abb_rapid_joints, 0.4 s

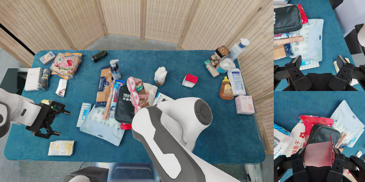R joints 21 -13 7 -157 56 153 93, 378 -25 174, 12 45 -89, -38 84 37, 52. L joints 6 -31 22 -160 -12 117 87, 291 314 213, -5 -43 -90, -98 20 -4, 76. Camera 230 -16 840, 36 6 -93, 12 -99 -1
T_ROB_R: MoveAbsJ [20.6,-13.0,7.4,-157.3,55.5,153.5,93.3], vmax, fine, tool0;
T_ROB_R: g_MoveTo 52.4;
T_ROB_L: MoveAbsJ [6.0,-30.8,21.8,-159.7,-12.0,116.8,87.1], vmax, fine, tool0;
T_ROB_L: g_MoveTo 76.5;

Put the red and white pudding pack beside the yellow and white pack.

T_ROB_R: MoveAbsJ [20.2,-15.6,8.7,-157.8,46.9,151.7,91.6], vmax, fine, tool0;
T_ROB_R: g_MoveTo 12.4;
T_ROB_L: MoveAbsJ [-0.3,-27.1,17.2,-153.1,-16.2,113.3,81.9], vmax, fine, tool0;
T_ROB_L: g_MoveTo 76.6;
